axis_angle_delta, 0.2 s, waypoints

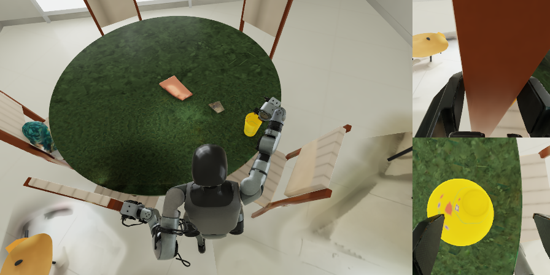R 398 -256 178, 37 -14 -92, -64 -76 -14, 81. L -17 421 47, 25 90 -35, 97 -24 7, 44. Camera -175 7 1029, 48 3 -88, 1 -100 -2

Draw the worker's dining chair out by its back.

right position: 0.0 0.0 0.0; rotation: 0.94 -0.27 0.22 0.1; gripper: 8.2
left position: -2.1 1.5 0.1; rotation: 0.45 0.67 0.59 0.9; gripper: 0.0
